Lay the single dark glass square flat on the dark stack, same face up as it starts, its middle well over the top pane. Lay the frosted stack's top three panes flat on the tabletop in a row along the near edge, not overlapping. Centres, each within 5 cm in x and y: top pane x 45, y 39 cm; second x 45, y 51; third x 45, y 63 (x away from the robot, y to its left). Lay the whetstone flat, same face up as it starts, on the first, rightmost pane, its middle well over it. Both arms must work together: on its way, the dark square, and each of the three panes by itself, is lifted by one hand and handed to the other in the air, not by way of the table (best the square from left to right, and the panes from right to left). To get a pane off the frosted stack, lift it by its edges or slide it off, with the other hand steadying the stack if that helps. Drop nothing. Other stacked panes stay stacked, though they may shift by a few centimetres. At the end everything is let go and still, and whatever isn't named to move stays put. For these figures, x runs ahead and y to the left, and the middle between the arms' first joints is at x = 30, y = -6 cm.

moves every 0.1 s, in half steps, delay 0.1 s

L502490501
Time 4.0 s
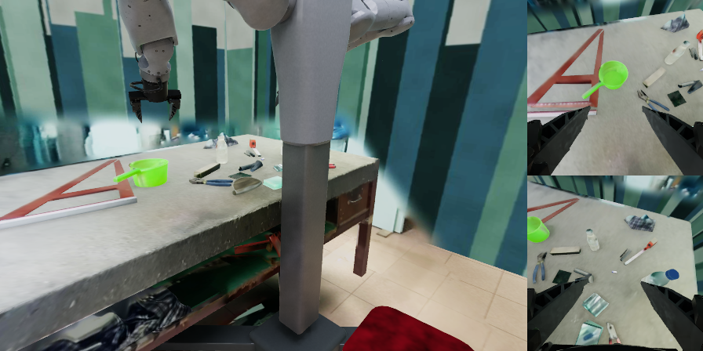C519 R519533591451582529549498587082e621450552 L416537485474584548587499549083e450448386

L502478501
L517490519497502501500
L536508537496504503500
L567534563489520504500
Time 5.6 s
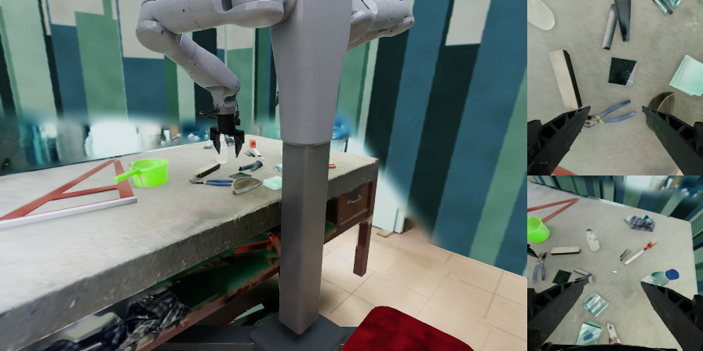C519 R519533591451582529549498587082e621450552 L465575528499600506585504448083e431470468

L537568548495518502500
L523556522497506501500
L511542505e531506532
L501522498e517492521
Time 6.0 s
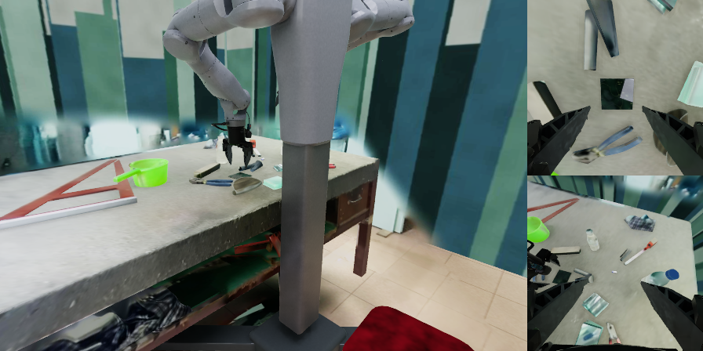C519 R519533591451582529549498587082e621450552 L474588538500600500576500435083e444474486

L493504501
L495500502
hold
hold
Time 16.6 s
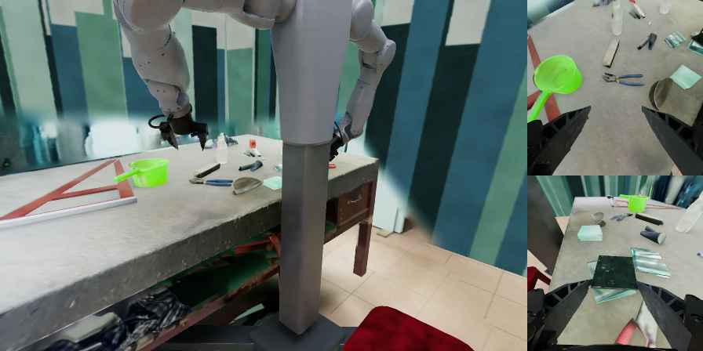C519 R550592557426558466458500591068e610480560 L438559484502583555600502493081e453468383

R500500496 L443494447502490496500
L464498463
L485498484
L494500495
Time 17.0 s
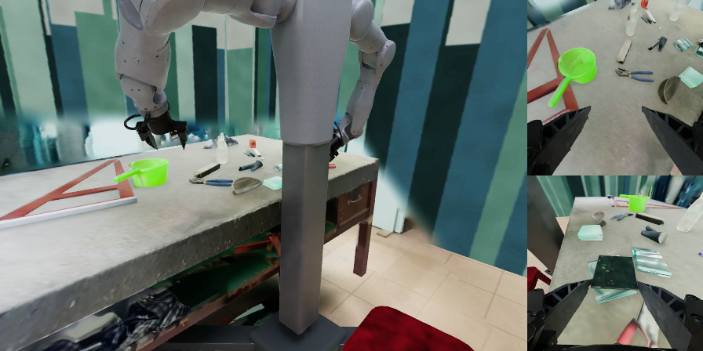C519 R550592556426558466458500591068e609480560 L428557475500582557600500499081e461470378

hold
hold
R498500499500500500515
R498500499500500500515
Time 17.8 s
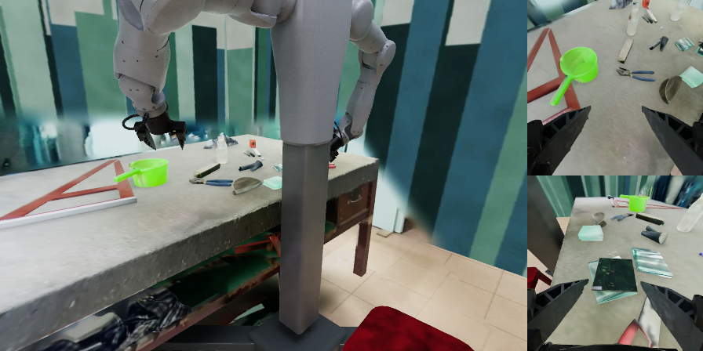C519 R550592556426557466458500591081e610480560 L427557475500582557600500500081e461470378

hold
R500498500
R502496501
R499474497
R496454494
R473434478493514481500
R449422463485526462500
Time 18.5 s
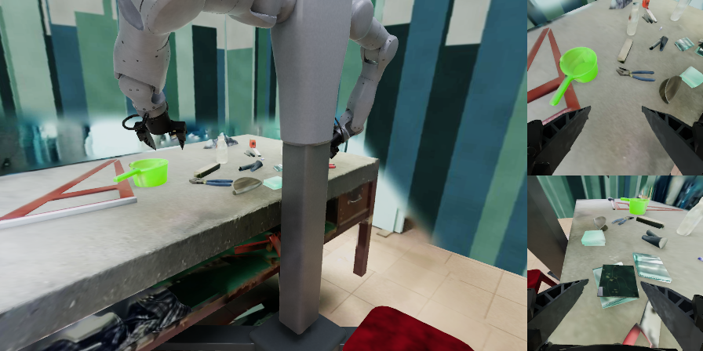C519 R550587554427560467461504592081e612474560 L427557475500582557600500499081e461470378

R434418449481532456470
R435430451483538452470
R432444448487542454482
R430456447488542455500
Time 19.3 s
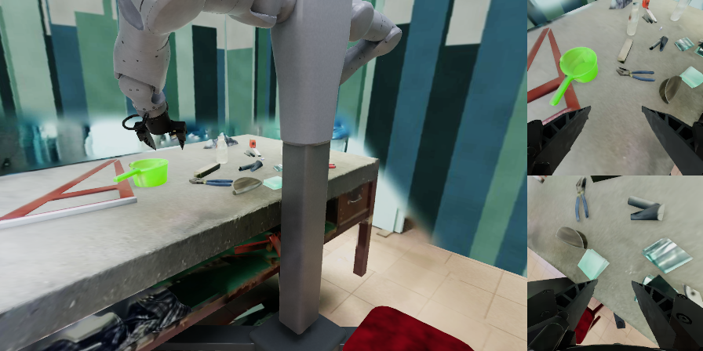C519 R528571536469594487537524590052e611469561 L427557475500582557600500500081e461470378

R411520422502556459500e359688513
R404538412504560455500e319698489
R419566415502550463500e330664470
R428584424502534477500e358616459
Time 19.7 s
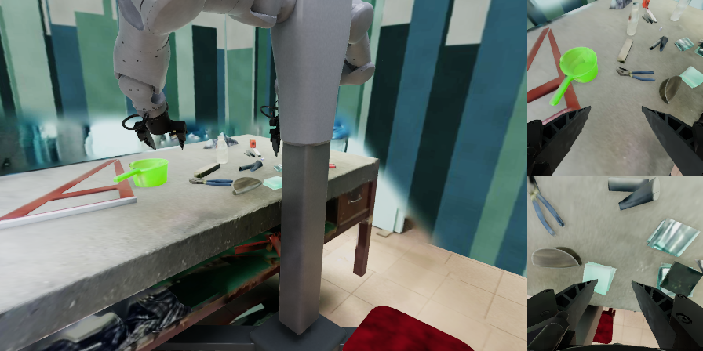C519 R517576529490599498569508572052e593494564 L427557475500582557600500500081e461470378

R459566456500512491500
R485542486
R496520500
R501508498e491498505
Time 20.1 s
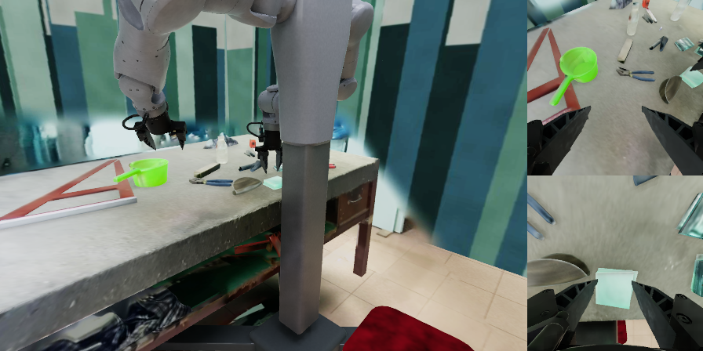C519 R508589520500600500579500561052e575509558 L427557475500582557600500500081e461470378

Re491496505
R496498503
R496498503
hold
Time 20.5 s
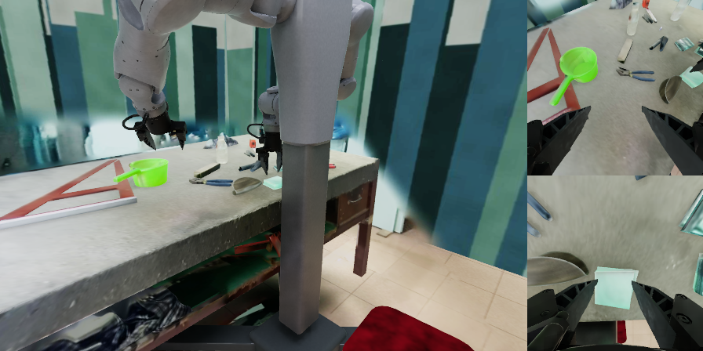C519 R509590519500600500579500562052e575508559 L427557475500582557600500500081e461470378

hold
R498502499
R499506497500504500500
R499508497
R500510496e488494507
R502506496e485490513
R500504500503502499500
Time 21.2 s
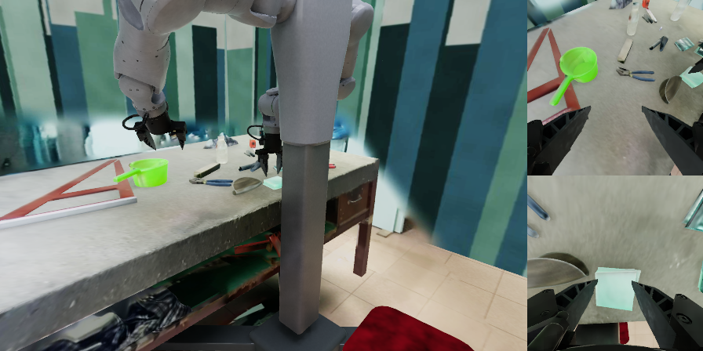C519 R509591518500600499580500560052e574508559 L427557475500582557600500500081e461470378

R498506499
R502508496500502500500
R502510496
R504508495e489490510
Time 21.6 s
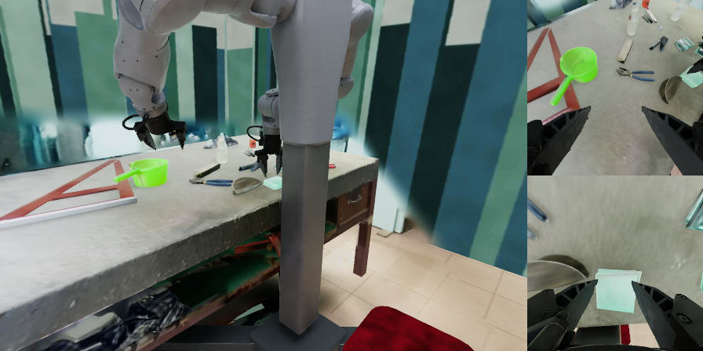C519 R508592518500600500581500559052e572508560 L427557475500582557600500500081e461470378

R504506497e485488513
R498504504
R497508501
R500510500
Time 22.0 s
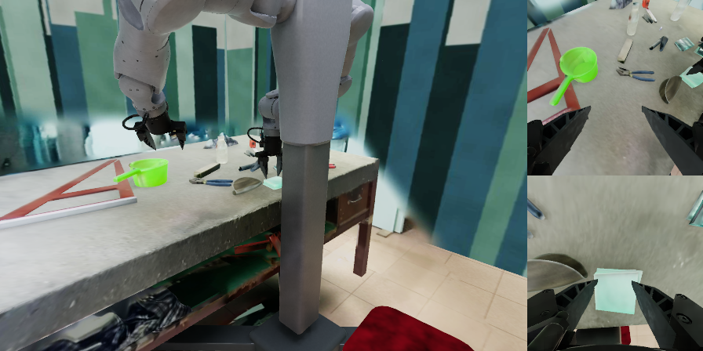C519 R508594518500600500581500559052e571507561 L427557475500582557600500500081e461470378

R500508500
R501508498e488494507
R503512499e488492507
R500500500
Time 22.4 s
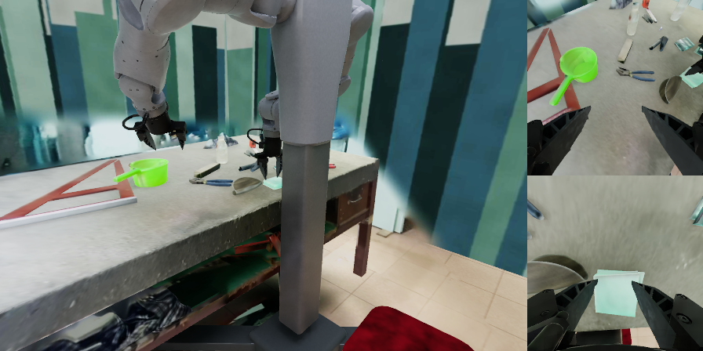C519 R508595518499600500581501558052e570506561 L427557475500582557600500500081e461470378

hold
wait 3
R505498498
R508492497
R506494496500502500530
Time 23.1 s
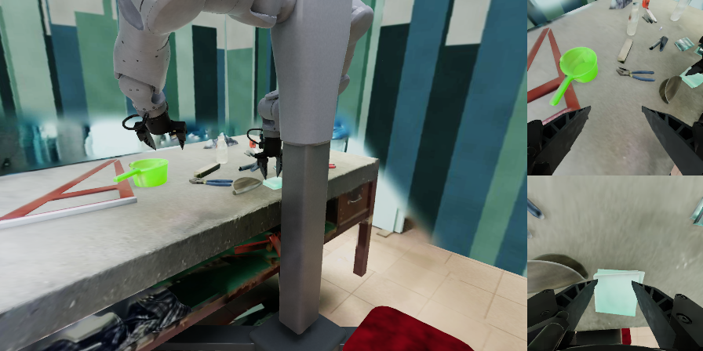C519 R508594517500600500581500559052e569506562 L427557475500582557600500500081e461470378

R503498499500502500530
R502500501500500500518
hold
hold
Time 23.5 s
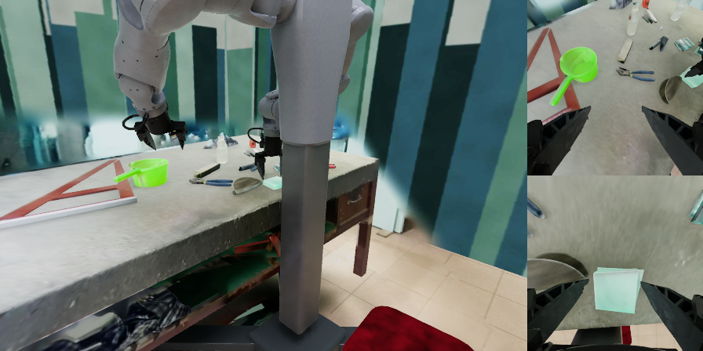C519 R509594517500600500581500558081e569505562 L427557475500582557600500500081e461470378

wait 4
R500506500e488492506
R500512500e486494507
R496508505
R495502502
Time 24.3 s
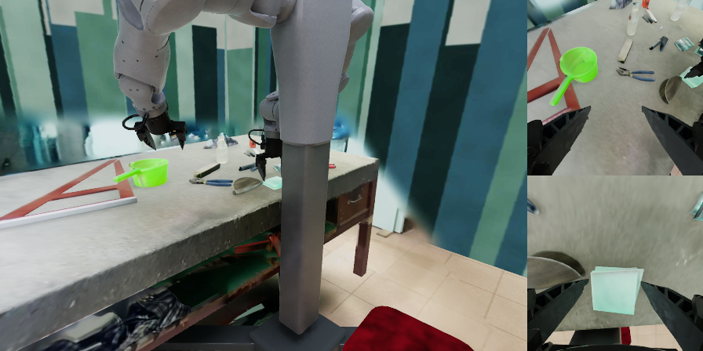C519 R509595517500600500581500558081e568505563 L427557475500582557600500500081e461470378

hold
hold
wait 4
R500500500500500500476
R500500500500500500476
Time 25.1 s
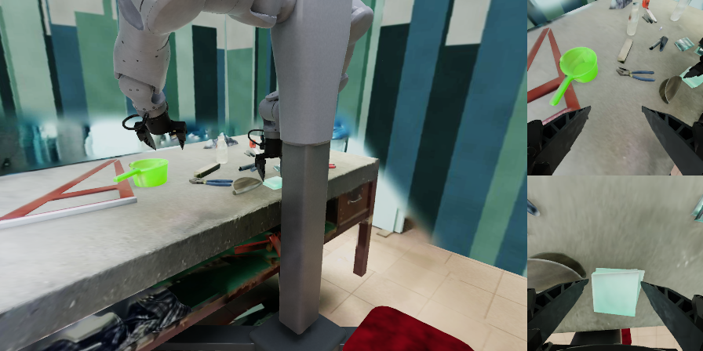C519 R509595517500600500581500558076e568505563 L427557475500582557600500500081e461470378

R500500500500500500486
R500500500500500500488
R500500500500500500488
R500500500500500500488
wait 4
R499486502 L505500504
R497472501 L511500510
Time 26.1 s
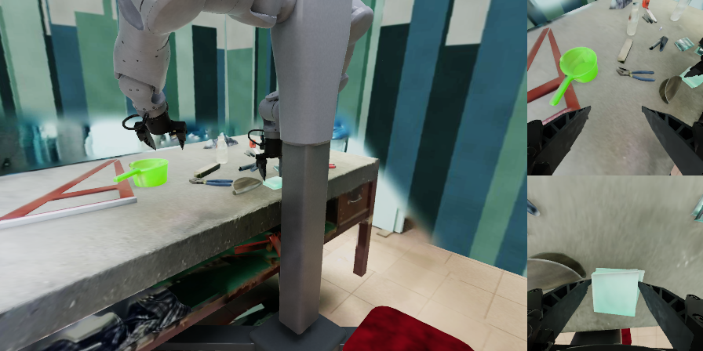C519 R509595517500600500581500558070e568504563 L427557475500582557600500500081e461470378

R469454519500508504490 L523502522
R443442537503516508490 L532502531
R410442550507530519490e473478516 L546506542507506512500
R392448546505542527490e468484511 L556510551515508525500
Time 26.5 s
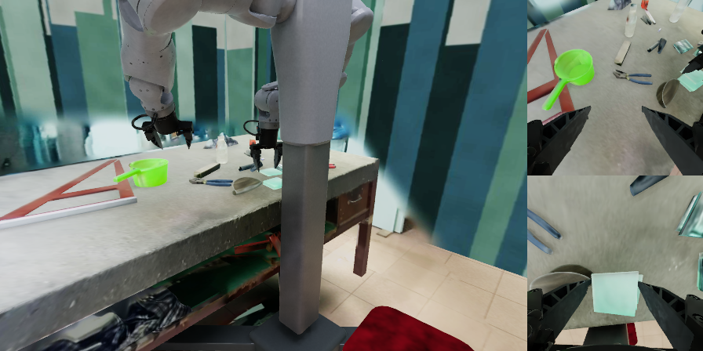C519 R501586521496600501586503550070e566502565 L432558480498581558600502500081e459470379

R379452531503548530490 L570516553517510530500
R377458517501552531490 L573518552519512535500
R375464492497548534490 L571522551518512533500e325420663
R378470473493546532490 L567528550513510528500e308438727
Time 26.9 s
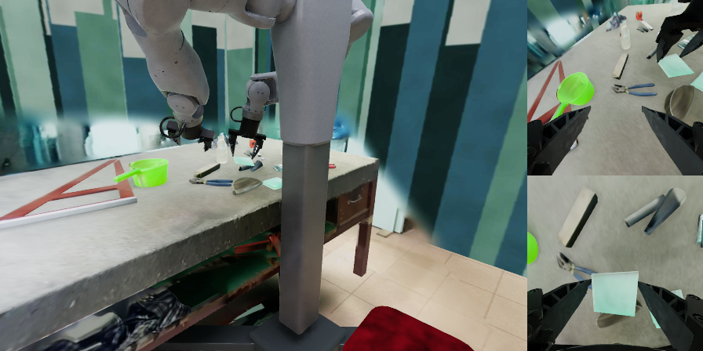C519 R480578528478597508596520521070e559502565 L441560490483572568597525497081e455469382

R392474457493532523490 L566538547502512519500e357484711
R403478452495520515490e425518458 L576544549500512504500e422530660
R432484461497508507490 L553530534499510497500
R453488473 L516516517
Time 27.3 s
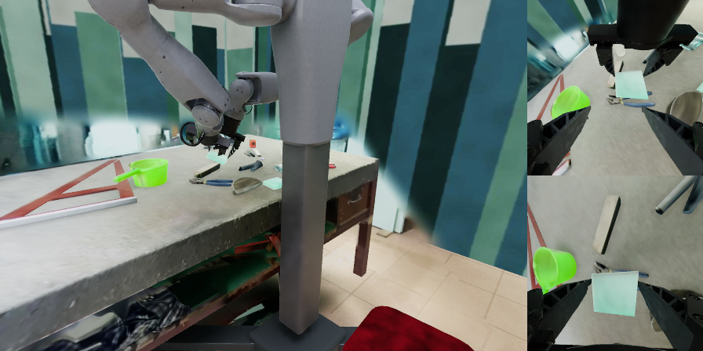C519 R456572521464592512593537494070e546508556 L452565500478565573593538495081e428464416

R478494490 L503506508
R491496496 L501502503
hold
hold
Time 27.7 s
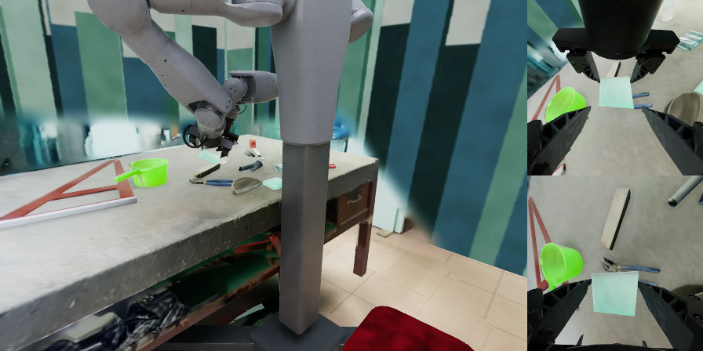C519 R452571519463592512592538494070e541508554 L453566501479565573593537494081e427465420

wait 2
L498508510
L495516520
L493522530
L491526533
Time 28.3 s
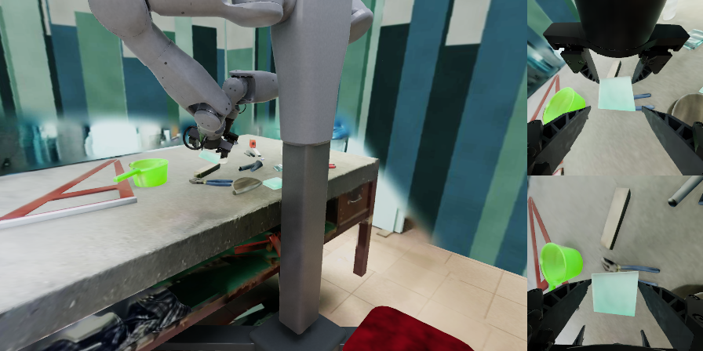C519 R452571519463592512593538494070e541508554 L452569504478565573593537494081e427467423

L494520526
L497514516
L498506508
hold
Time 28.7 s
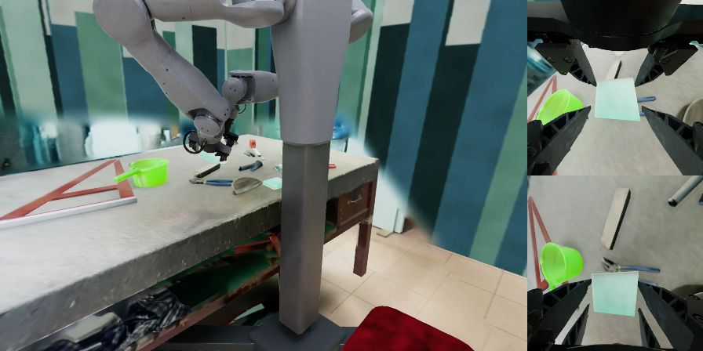C519 R452571519463592512593538495070e541508554 L451572508478565573593537494081e426469428

L500500500500500500476
L500500500500500500476
L500500500500500500486
L500500500500500500488
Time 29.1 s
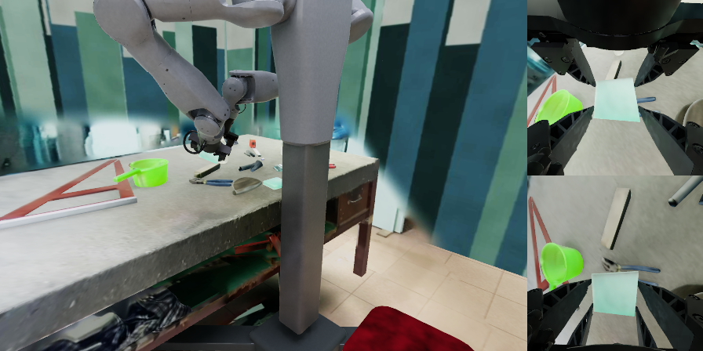C519 R452571519463592512592538495070e541508554 L451572509479565573593537494070e426470429

L500500500500500500488
L500500500500500500488
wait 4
R502500501500500500514
R502500501500500500513
R501500498500500500509
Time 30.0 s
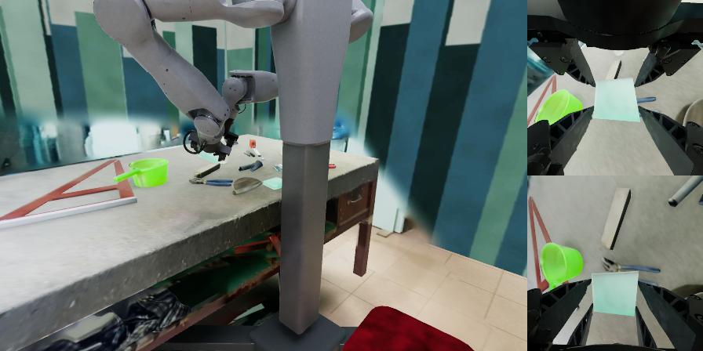C519 R452571519463592512592538495072e541508554 L451572509479565573593537494070e426470429

R500502500
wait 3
R500500500
R501498503
R511492514 L499502488
R521486526 L497502479
R558496523502492492500 L494506446499496497490
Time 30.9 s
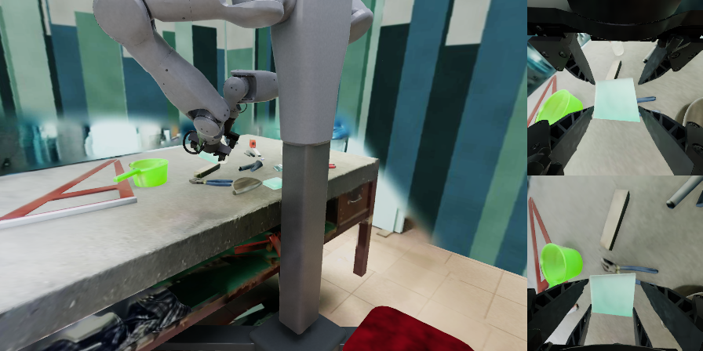C519 R453571520463592511592538495081e542508555 L451572508479565573593537494070e426470428

R589506513504482486500 L492508423498492495490
R614520503507466477500 L486514394496482489490
R623526497506454469500 L482512380496474485490
R624528495503448466500 L478516374495468482490
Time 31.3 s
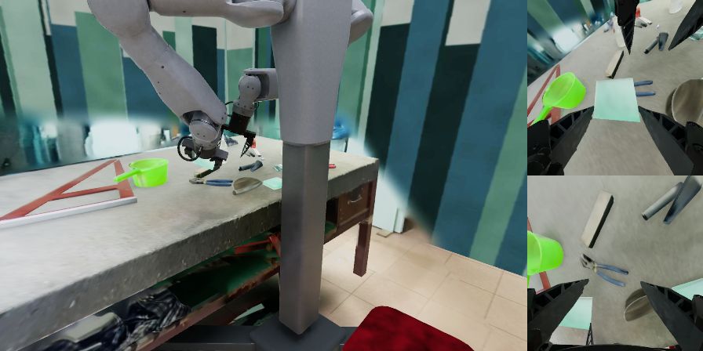C519 R472572521473596508596525514081e552503562 L449574491476567571595532501070e430467414

R622530494502446468500e525456536 L474516377498464481490
R619536492500450471500e523460531 L472518378500460482490e589486374
R613538494499454475500 L466520375500458482490e608488376
R590542492497472483500 L463524367500456482490
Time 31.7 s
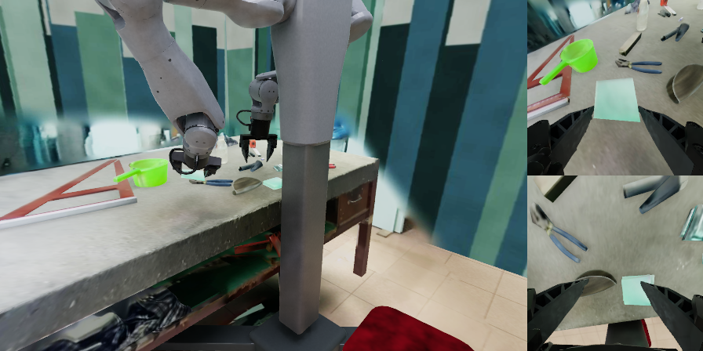C519 R497580518494600501586505550081e558497568 L444578466470571563595519525070e443464392

R570544493498488490500 L460522379501454483490
R538540494500496496500 L458524383502458486490
R517536497e494502499 L457528380502460487490
R503520499e488496503 L458536383501464489490
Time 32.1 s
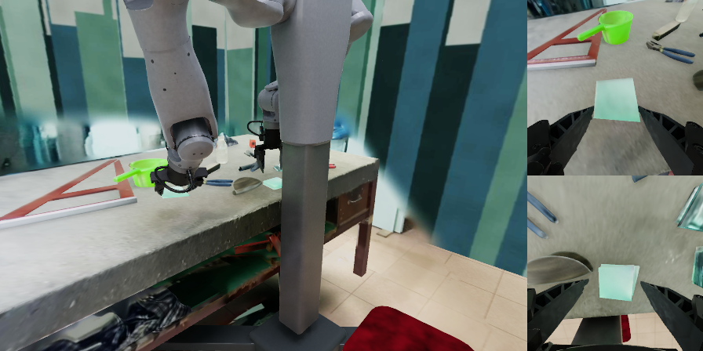C519 R509588517500600500581500558081e563497568 L436583442461575554585506553070e459461378

R499506502 L459538385502468492490e500508500
R495500502 L463544405503478495490e485522508
L468550423501488498490
L479544461
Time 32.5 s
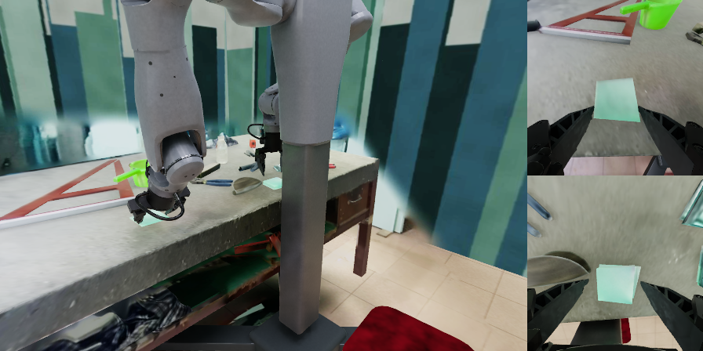C519 R509590517500600500581500558081e561497568 L429591420455577546572500569070e460464377

L489538490
L496524505
L496514503
Re491490505 L499506502
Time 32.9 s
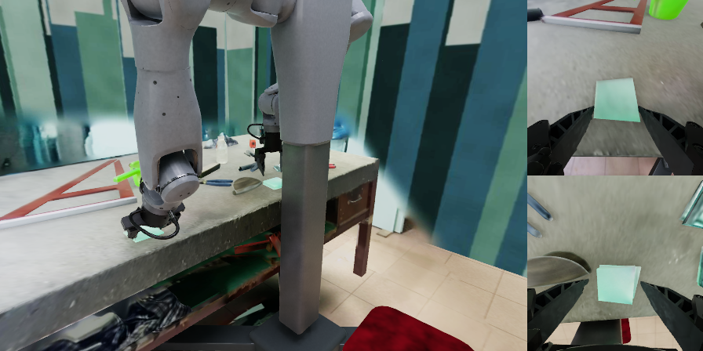C519 R509590517500600500581500558081e561497568 L427598417454576546571501570070e463470376

Re491490505
hold
hold
hold
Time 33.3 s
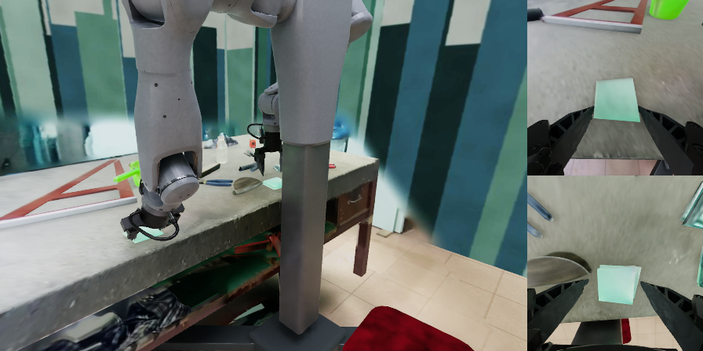C519 R509590517500600500581500558081e560496569 L427598417454576546571501570070e464471376

hold
hold
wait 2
R500508500 L500500500500500500514
R502518501 L500500500500500500513
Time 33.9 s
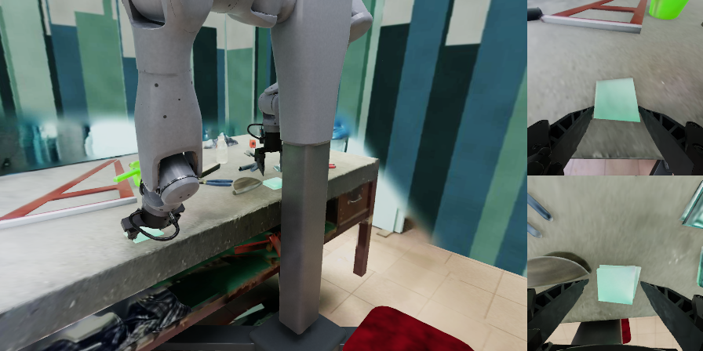C519 R508590517500600500581500558081e560496569 L427598417454576546571500570071e464471376

R504524500 L500500500500500500510
R506528496498496499500
R504522497 L500492500
R503516499 L503484499
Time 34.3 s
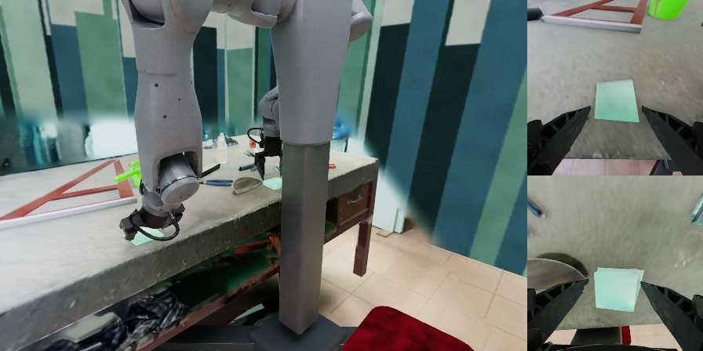C519 R508594517500600500581500559081e560497568 L427598417454576546571500570081e464471376

R502508496 L500488500
R504504497
hold
hold
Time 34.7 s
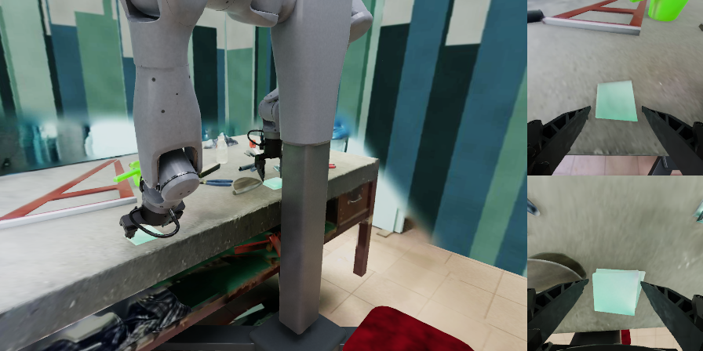C519 R509596517500600500581500559081e559498568 L427597417454576546571500570081e463469377

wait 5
R500500500500502500476
R500500500500502500476
R500500500500500500486
R500500500500500500488
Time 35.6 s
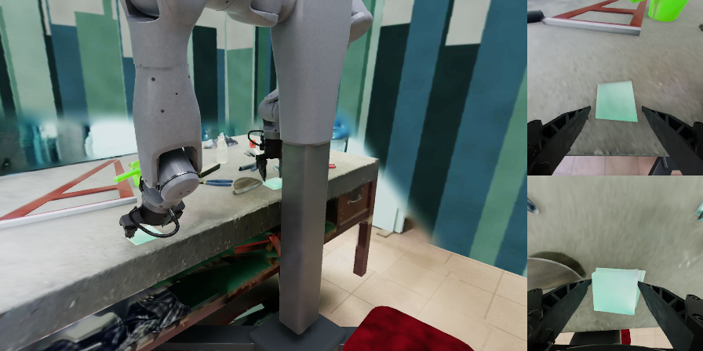C519 R509596517500600499581500559070e559498568 L427596417454576546571500570081e462469377

R500500500500500500488
R500500500500500500488
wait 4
R500486500 L506488507
R500472500 L509476513
R477440502502508505490 L523462544498510499500
R455418507504516511490 L533452571496518503500
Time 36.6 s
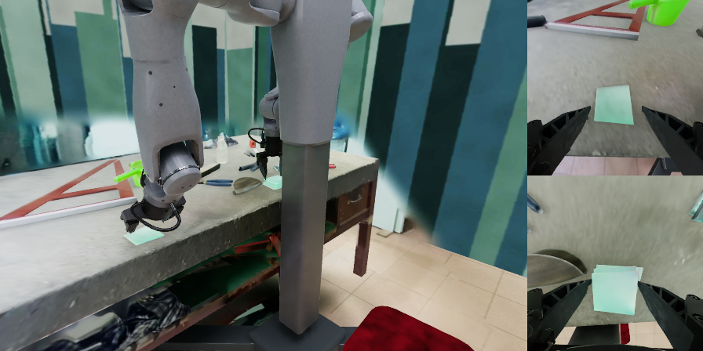C519 R509592517500600500581500558070e560497568 L428593419454576546571501570081e460466378

R416420509504530520490 L548448598496530505500
R393434511503542526490 L551450602495536506500
R379450509501548529490 L542446608498538513500
R375464507498552532490 L538448611499540515500
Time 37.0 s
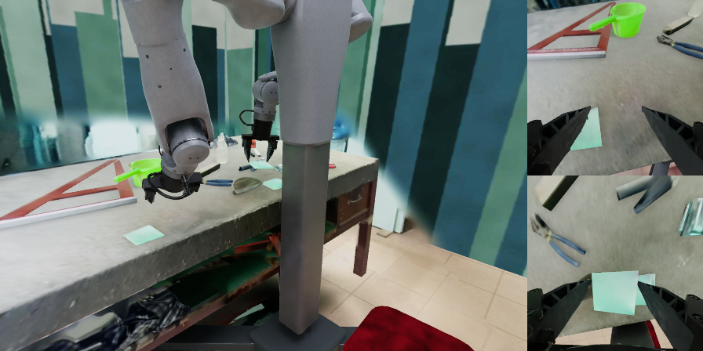C519 R492578520486599504593511535070e556495569 L436582439461575553585508552081e457459379

R371474501495548533490 L539452614499540517500
R372480499494544531490e452532466 L538454616499542520500
R382484493494532522490 L540458621502542519500
R393486487495522515490 L536460621504540520500
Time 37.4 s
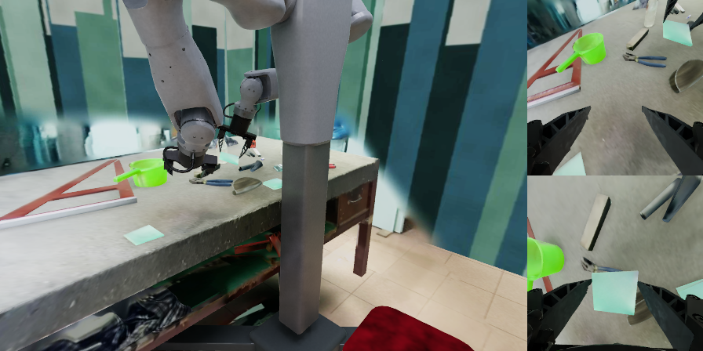C519 R469573522468594510595532504070e549500564 L443574459468572561594519527081e455459381

R424488484496510509490 L535464627503538521500
R453490478 L534470629504536520500
R478494485 L533480622505530513500
R492494494e499514488 L523490610502520510500
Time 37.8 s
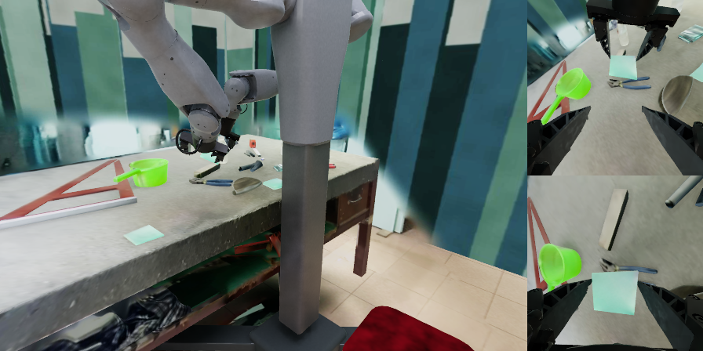C519 R453571520463592511593538494070e540503558 L450567487476566571594534501081e440465395

R498496499e505514489 L515498580501512507500e462530571
R501502494 L508502553501506503500e483524541
R500500496 L503508517
L499502506
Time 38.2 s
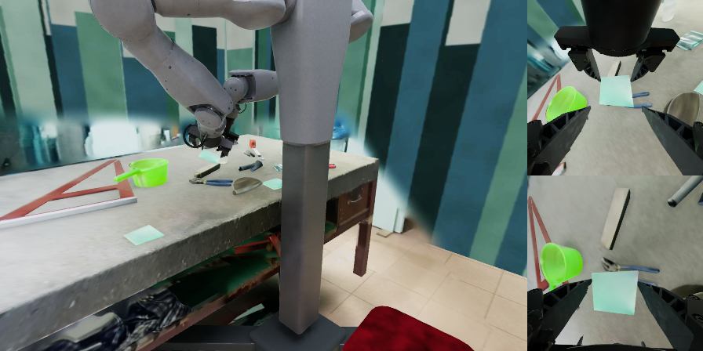C519 R452571519463592511593538494070e540505557 L453566501478565573593537495081e432470409

hold
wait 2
L494510508
L494516517
L493522528
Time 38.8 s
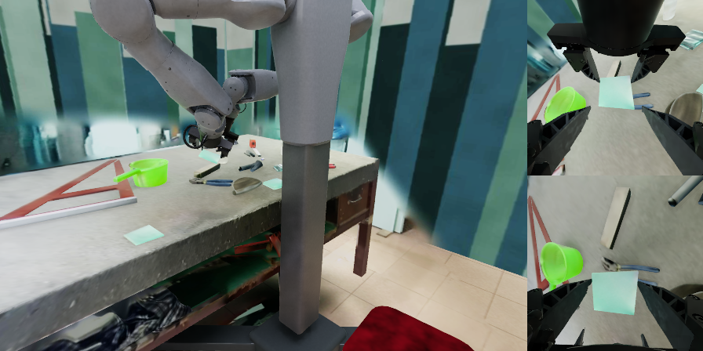C519 R452571519463592511593538495070e540505557 L452567503478565572593537494081e431471411

L492526531
L492520525
L496514518
L498508508
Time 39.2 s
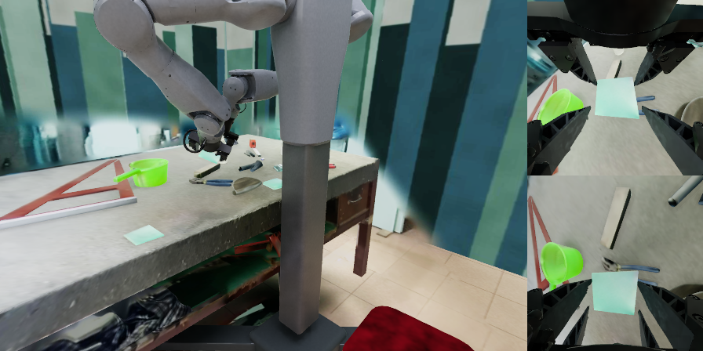C519 R452571519463592511592538495070e540505557 L451572508478565572593537494081e429474417

hold
L500500500500500500475
L500500500500500500475
L500500500500500500486
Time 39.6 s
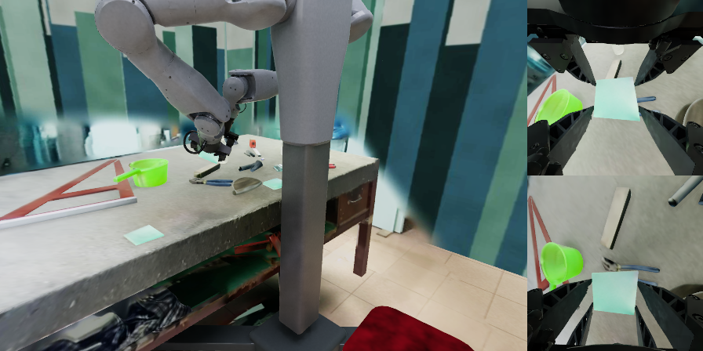C519 R452571519463592511592538495070e540505557 L451572508478565572593537494071e429474419

L500500500500500500488
L500500500500500500488
L500500500500500500488
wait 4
R501500498500500500514
R501500498500500500513
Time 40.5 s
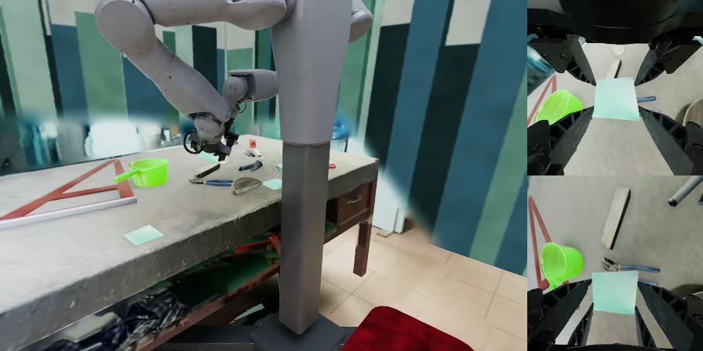C519 R452571519463592511592538495071e540505557 L451572508478565572593537494070e429474419

R500500500500500500509
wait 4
R501500503
hold
R513494515 L498500490
R523488526 L497502479
